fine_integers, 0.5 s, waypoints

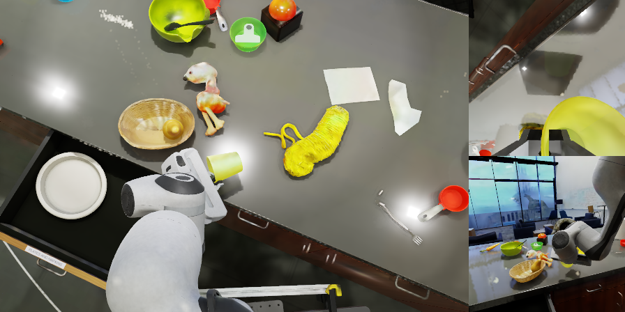R 379 7 94, 28 -65 -71, 93 38 1, 6. Camera 146 -22 1004, 31 -2 -95, -8 -100 0
37860,692,9357,13566,20114,-5485,555

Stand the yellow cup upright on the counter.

44822,2738,10140,18872,18174,-1431,0
